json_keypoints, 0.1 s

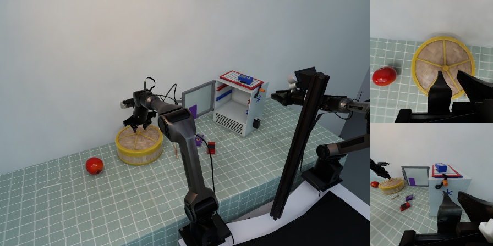R 299 -253 268, 92 35 -19, 35 -94 1, 29. L 501 338 146, 41 3 -91, 8 -100 0, 41. Camera -441 580 841, 73 -37 -58, -45 -89 0
{"right": {"points": [188.4, -294.5, 290.2, 290.0, -230.1, 267.4, 307.3, -275.9, 267.8]}, "left": {"points": [451.7, 333.7, 255.3, 503.8, 307.1, 146.2, 499.2, 367.9, 146.2]}}

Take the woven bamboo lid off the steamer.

{"right": {"points": [188.3, -294.5, 289.9, 289.9, -229.8, 267.2, 307.4, -276.2, 267.5]}, "left": {"points": [460.2, 334.2, 242.0, 512.9, 308.3, 133.1, 508.4, 368.0, 133.2]}}
